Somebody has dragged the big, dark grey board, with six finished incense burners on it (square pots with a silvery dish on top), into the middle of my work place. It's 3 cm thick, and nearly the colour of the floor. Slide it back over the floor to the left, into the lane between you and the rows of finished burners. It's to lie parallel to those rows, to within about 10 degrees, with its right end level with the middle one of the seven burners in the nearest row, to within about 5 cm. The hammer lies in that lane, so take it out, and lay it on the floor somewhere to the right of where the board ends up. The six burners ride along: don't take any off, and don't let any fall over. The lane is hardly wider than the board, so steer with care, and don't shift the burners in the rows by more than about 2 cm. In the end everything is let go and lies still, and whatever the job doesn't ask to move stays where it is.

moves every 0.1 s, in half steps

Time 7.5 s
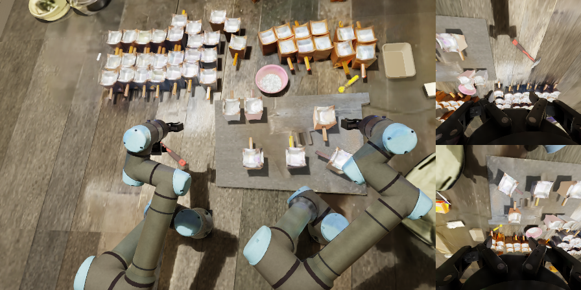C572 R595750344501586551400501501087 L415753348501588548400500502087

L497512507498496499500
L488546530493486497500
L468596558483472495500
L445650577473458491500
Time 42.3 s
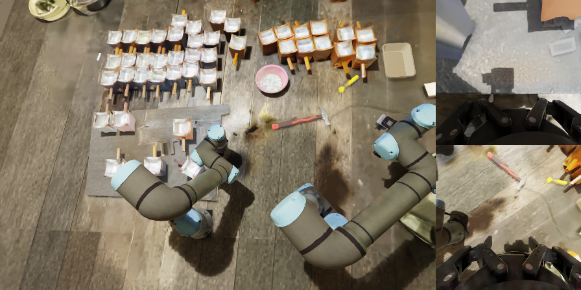C572 R628788329500600500566500575087 L455856345495600500505500600087

L463500500
L463500500
L463500500
L464498498
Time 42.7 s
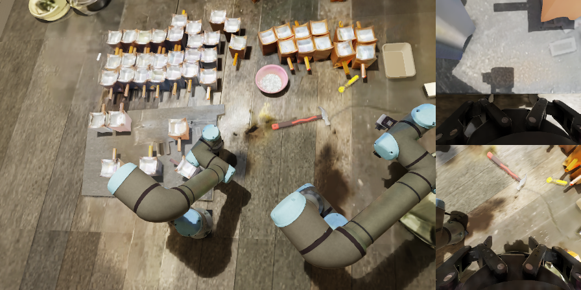C572 R628788329500600500566500575087 L449856345495600500505500600087

L464498498
L464498498
L461500499
L463500500
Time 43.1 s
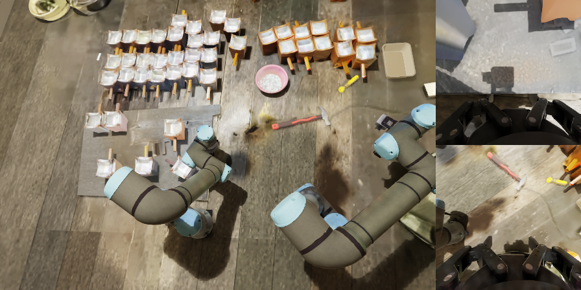C572 R628788329500600500566500575087 L443856345495600500505500600087

L463500500
L464500498
L462500497
L464500498
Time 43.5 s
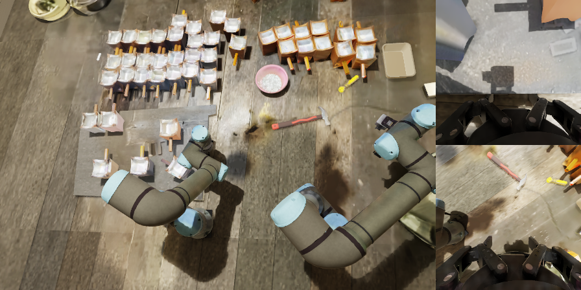C572 R628788329500600500566500575087 L437856345495600500505500600087

L464498498
L464498498
L463498500
L463500500
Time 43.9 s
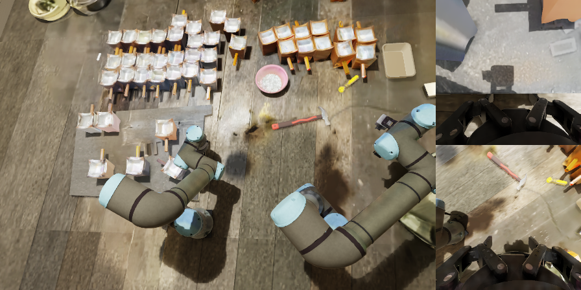C572 R628788329500600500566500575087 L431856345495600500505500600087

L463498500
L464498498
L464498498
L464500498
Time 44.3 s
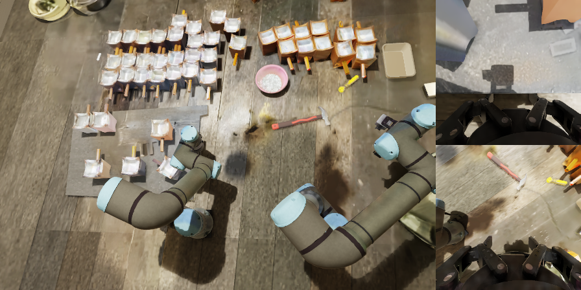C572 R628788329500600500566500575087 L425856345495600500505500600087

L463500500
L463498500
L463498500
L463498500
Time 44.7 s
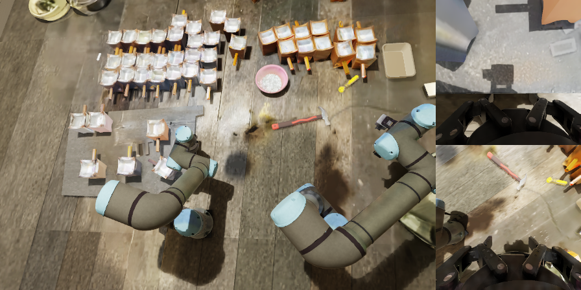C572 R628788329500600500566500575087 L419856344495600500505500600087

L465498501
L465498501
L465498501500500500500
L465498501
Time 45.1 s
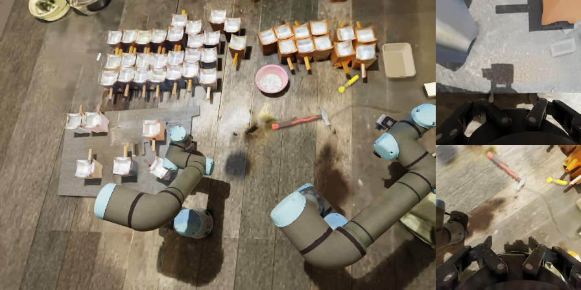C572 R628788329500600500566500575087 L413855344495600500505500600087

L465498501
L464498503
L464498503
L464498503
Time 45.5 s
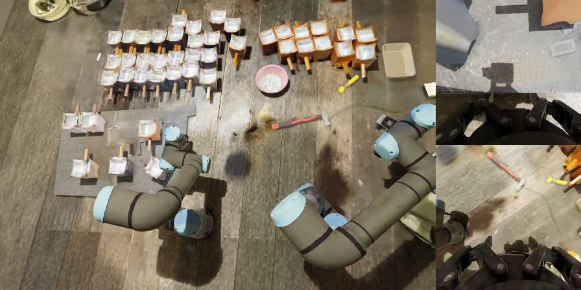C572 R628788329500600500566500575087 L407855345495600500505500600087

L465498501
L463498500
L465498501
L464498503
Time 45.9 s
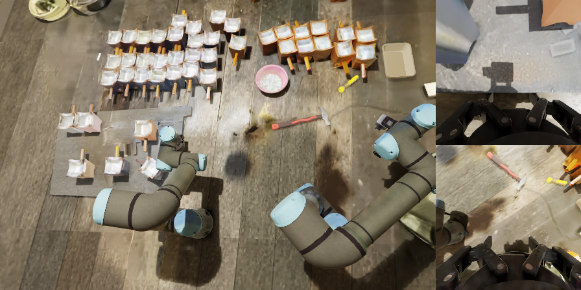C572 R628788329500600500566500575087 L402855345495600500505500600087

L464498503
L464498503
L465498501
L465498501
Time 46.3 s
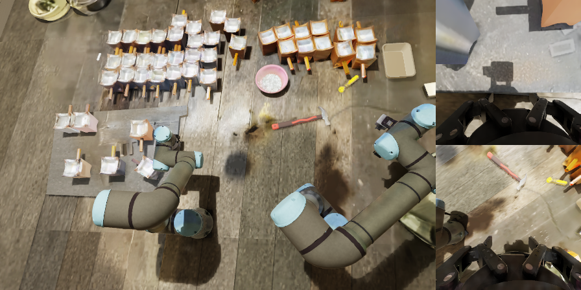C572 R628788329500600500566500575087 L396855345495600500505500600087

L463498500
L462498502
L462498502
L464498503
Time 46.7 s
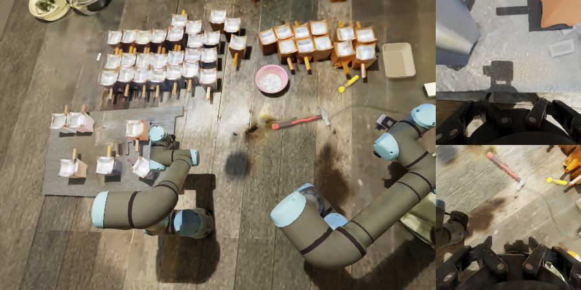C572 R628788329500600500566500575087 L390855345495600500505500600087

L465498501
L465498501
L465498501
L464498503
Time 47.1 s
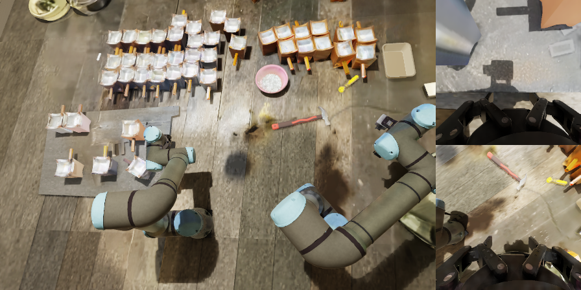C572 R628788329500600500566500575087 L384854345495600500505500600087

L464498503
L462498502
L462498502
L464498503
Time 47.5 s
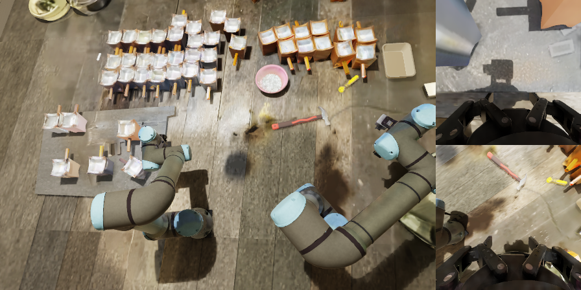C572 R628788329500600500566500575087 L378854345495600500505500600087

L465498501
L465498501
L462498502
L464498503
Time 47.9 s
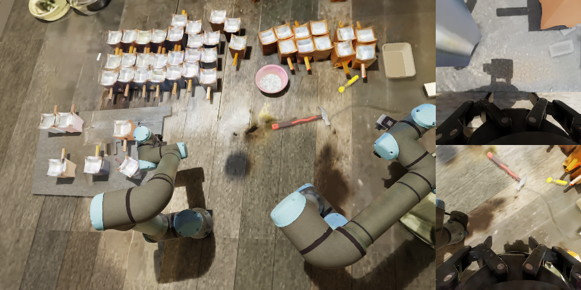C572 R628788329500600500566500575087 L372854346495600500505500600087

L464498503
L463498500
L462498502
L465498501
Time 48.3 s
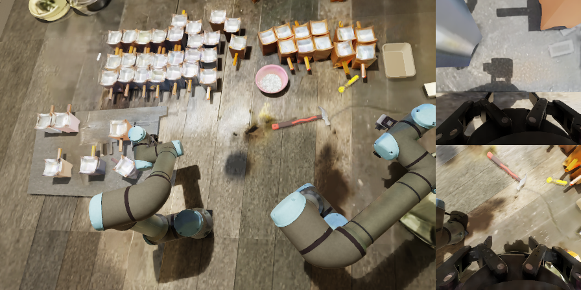C572 R628788329500600500566500575087 L366854346495600500505500600087

L464498503
L464496503
L469496502
L487486501
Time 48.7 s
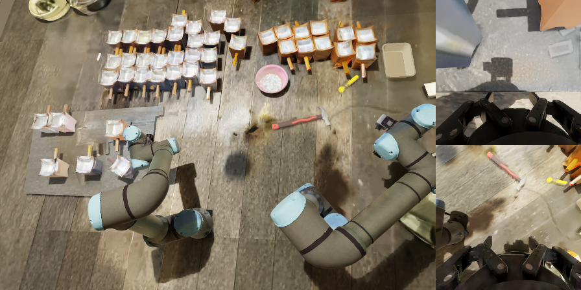C572 R628788329500600500566500575087 L361853346495600500505500600087

L500476500
L506466500
L508466501
L508466501
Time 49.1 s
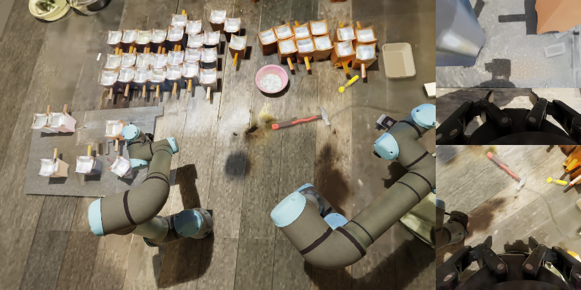C572 R628788329500600500566500575087 L362848346495600500505500600087

L508466501
L508466501
L508466501
L510466502
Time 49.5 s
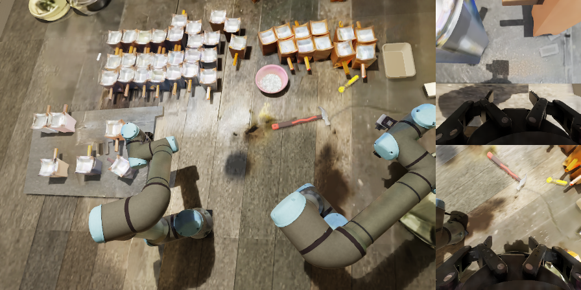C572 R628788329500600500566500575087 L363843346495600500505500600087

L510466502
L510466502
L508466501
L504478502
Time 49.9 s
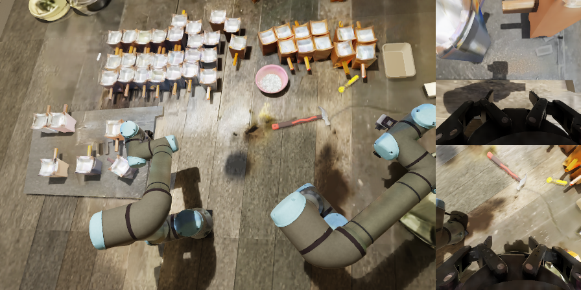C572 R628788329500600500566500575087 L365837346495600500505500600087

L501490503
hold
hold
hold
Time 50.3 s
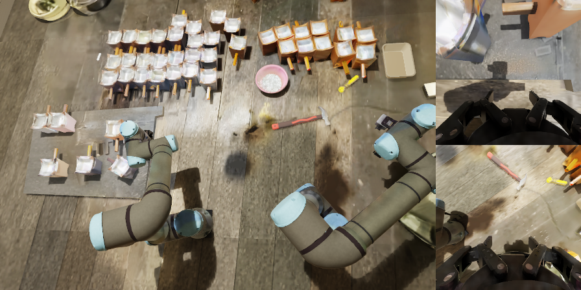C572 R628788329500600500566500575087 L365837346495600500505500600087

hold
hold
hold
hold
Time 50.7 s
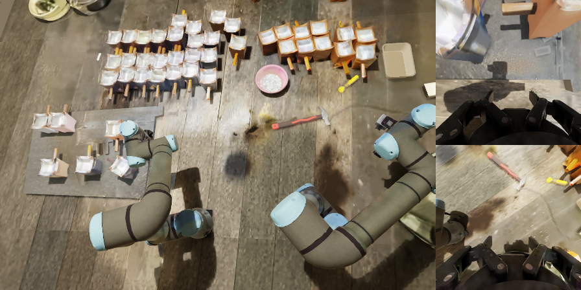C572 R628788329500600500566500575087 L365837346495600500505500600087

hold
hold
hold
hold
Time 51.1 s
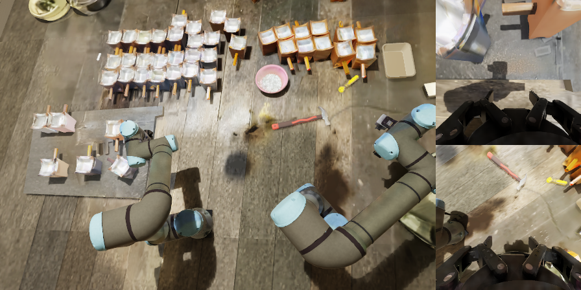C572 R628788329500600500566500575087 L365837346495600500505500600087

done
